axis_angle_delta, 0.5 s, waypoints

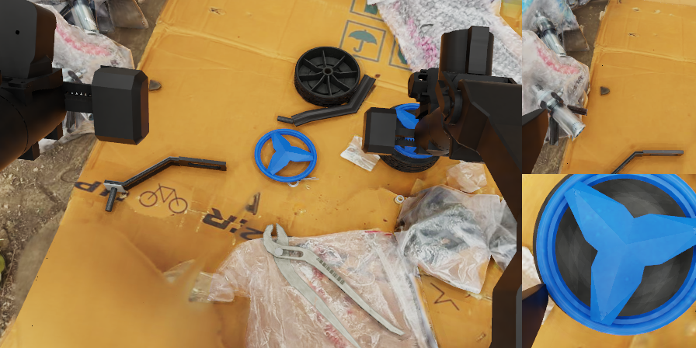R 460 -199 56, 36 1 -93, 3 -100 0, 83. L 349 211 300, 79 1 -61, 0 -100 -1, 86. Camera 80 -8 700, 42 5 -91, 13 -99 0

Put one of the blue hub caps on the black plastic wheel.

right position: 0.0 0.0 -0.8; rotation: 0.52 0.27 0.81 0.3; gripper: 7.8
left position: 0.0 0.0 0.0; rotation: 0.11 -0.98 0.18 0.1; gripper: 8.6
